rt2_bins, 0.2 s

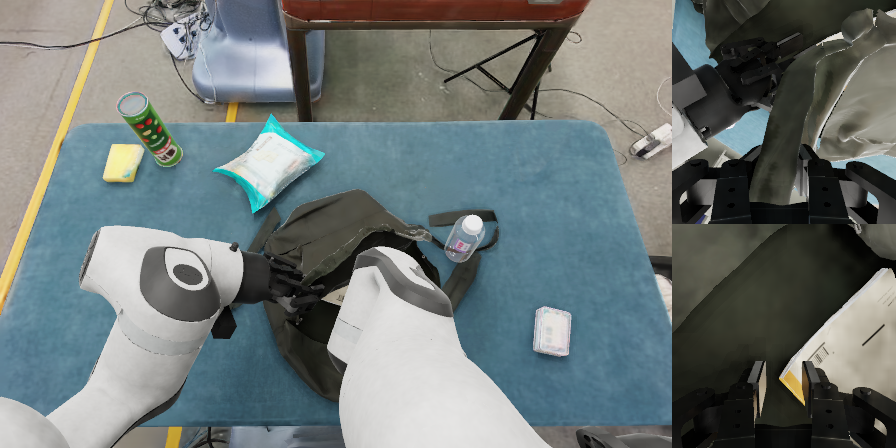R 362 -53 42, 40 29 -87, 72 49 50, 26. L 379 29 212, 5 -73 -68, 80 44 -41, 12. Camera 207 -12 867, 40 0 -92, -3 -100 -1

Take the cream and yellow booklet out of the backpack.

0 129 129 127 126 131 127 177 131 129 129 128 127 129 254
